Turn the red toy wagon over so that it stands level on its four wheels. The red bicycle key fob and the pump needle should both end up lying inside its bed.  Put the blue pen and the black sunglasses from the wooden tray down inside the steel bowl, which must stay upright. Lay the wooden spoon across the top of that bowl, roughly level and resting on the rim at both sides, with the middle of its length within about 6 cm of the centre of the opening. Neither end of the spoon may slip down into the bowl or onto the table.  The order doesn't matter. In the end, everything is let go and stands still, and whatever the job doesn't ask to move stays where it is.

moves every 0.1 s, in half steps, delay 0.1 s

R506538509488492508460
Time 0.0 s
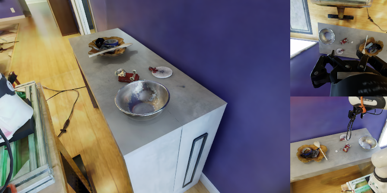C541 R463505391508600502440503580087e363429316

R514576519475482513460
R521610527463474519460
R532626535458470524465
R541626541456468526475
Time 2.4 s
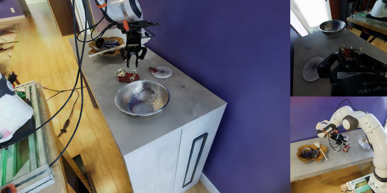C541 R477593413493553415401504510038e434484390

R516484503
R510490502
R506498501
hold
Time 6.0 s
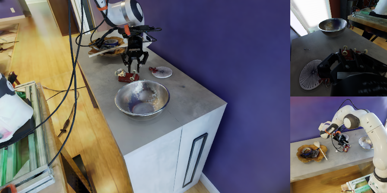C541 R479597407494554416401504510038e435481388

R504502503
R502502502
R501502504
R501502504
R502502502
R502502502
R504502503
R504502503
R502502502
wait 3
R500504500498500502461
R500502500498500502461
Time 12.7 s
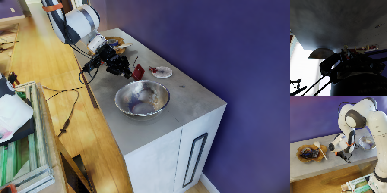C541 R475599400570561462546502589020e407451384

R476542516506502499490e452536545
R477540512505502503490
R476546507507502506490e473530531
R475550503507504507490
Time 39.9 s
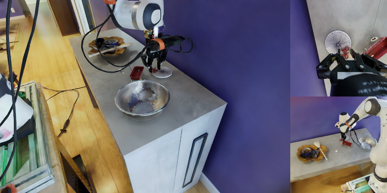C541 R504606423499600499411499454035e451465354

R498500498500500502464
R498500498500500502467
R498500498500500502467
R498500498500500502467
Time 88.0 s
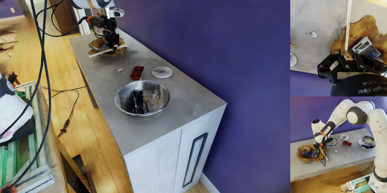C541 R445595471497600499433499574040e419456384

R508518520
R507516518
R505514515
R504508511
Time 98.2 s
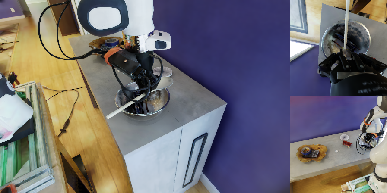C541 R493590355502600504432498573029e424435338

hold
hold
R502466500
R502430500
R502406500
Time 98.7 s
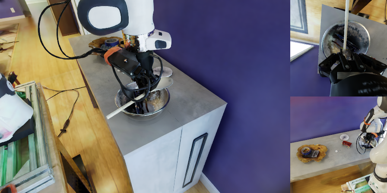C541 R493589355501600504432498573029e422434337

R502392500
R500406498
R496426497
R495458497
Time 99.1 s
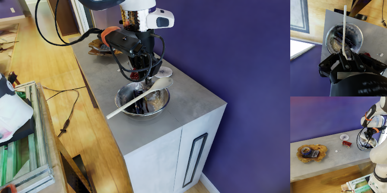C541 R494573356502600504432498573029e411429335

R495482497
R496498497
R498504498
R500506498
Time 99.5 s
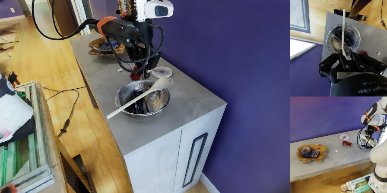C541 R493570356502600504432498573029e407428334

R500504498
R502504498
R502504498
R502504498
R504504499
R504502499
R504502501
R504502501
R504502501
R504502501
R504502501
R504502501
R504502501
R504502501
R504502501
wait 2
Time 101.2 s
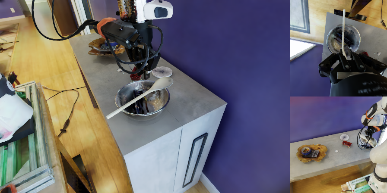C541 R493571355502600504432498574029e407428334

hold
hold
hold
hold
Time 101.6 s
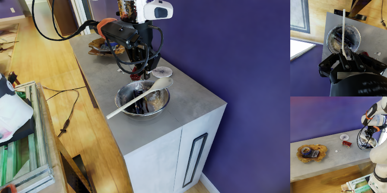C541 R493571355502600504432498574029e407428334

hold
hold
hold
hold
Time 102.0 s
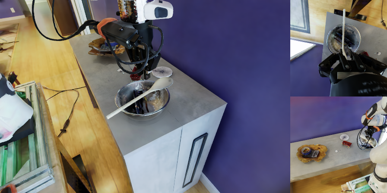C541 R493571355502600504432498574029e407428334

hold
hold
hold
hold
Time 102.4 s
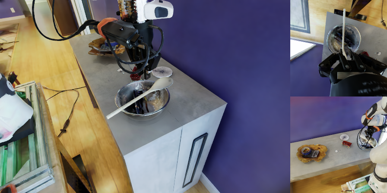C541 R493571355502600504432498574029e407428334

done
